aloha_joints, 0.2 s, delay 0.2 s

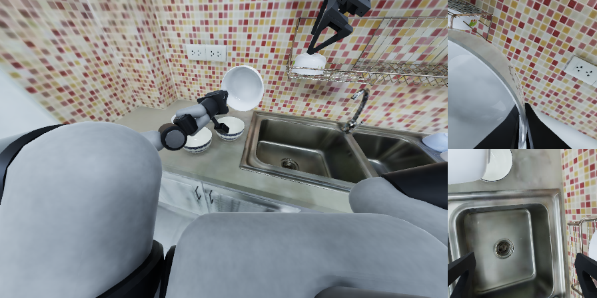R joints 13 133 85 -107 67 59 -74, 499 -173 406, 45 24 -86, 86 -36 35, 89. L joints -33 73 -47 -143 -103 20 -20, 525 60 254, 87 -49 9, 48 79 -38, 5. Torso joints 516. Base. Camera 65 61 438, 70 1 -71, 1 -100 0
[-0.575, 1.279, -0.815, -2.502, -1.795, 0.349, -0.354, 0.05, 0.222, 2.320, 1.486, -1.860, 1.164, 1.029, -1.284, 0.99, 0.516, 0.000, 0.000, 0.000]

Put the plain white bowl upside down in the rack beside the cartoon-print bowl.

[-0.619, 1.096, -0.881, -2.392, -1.968, 0.326, -0.348, 0.00, 0.222, 2.378, 1.574, -1.836, 1.333, 1.194, -1.223, 1.00, 0.516, 0.000, 0.000, -0.001]
